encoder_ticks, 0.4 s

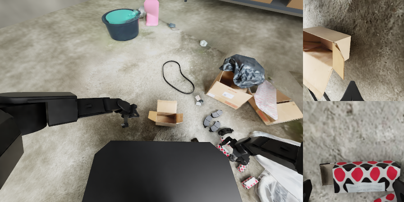R joints -13 53 70 -60 47 28 -24, 279 -448 37, -11 16 -98, 84 54 -1, 100. L joints 48 -37 -100 75 -61 -7 29, 474 135 156, -2 -58 -82, 1 82 -58, 0. Torso joints 323. Base. Camera 216 27 774, 51 3 -86, 2 -100 -2
1900,2648,2847,1368,2578,2369,1774,100,2593,1625,914,2900,1356,1974,2383,0,323,0,0,2048

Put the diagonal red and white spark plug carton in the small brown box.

1888,2648,2849,1373,2588,2372,1769,100,2593,1625,914,2900,1356,1974,2383,0,323,0,0,2048
